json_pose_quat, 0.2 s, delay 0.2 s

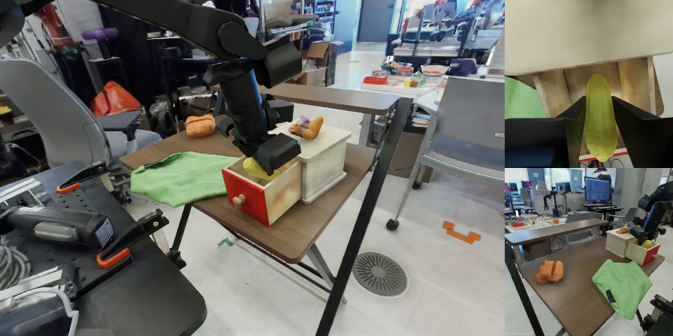R 501 -153 85, 23 -3 -97, -18 -98 -1, 27. Camera 211 -459 341, 55 65 -52, 73 -68 -8
{"arm": {"position": [0.501, -0.153, 0.085], "rotation": [0.007, 0.989, -0.092, 0.116], "gripper": 0.027}}

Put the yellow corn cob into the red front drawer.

{"arm": {"position": [0.507, -0.152, 0.063], "rotation": [0.006, 0.989, -0.092, 0.115], "gripper": 0.016}}
